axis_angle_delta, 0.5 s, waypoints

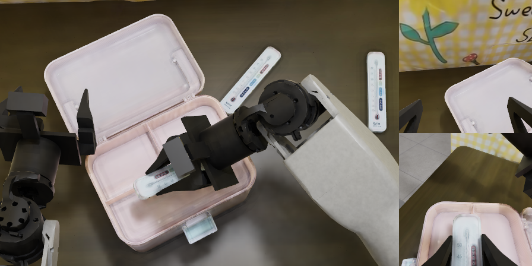R 341 86 187, -36 77 -52, 87 48 10, 29. L 448 242 200, 94 -1 -35, -2 -100 -1, 90. Camera 159 23 1048, 28 1 -96, 5 -100 0

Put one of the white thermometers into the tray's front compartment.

right position: -0.1 0.1 -0.1; rotation: 0.72 -0.36 0.59 1.1; gripper: 0.0
left gripper: 8.9
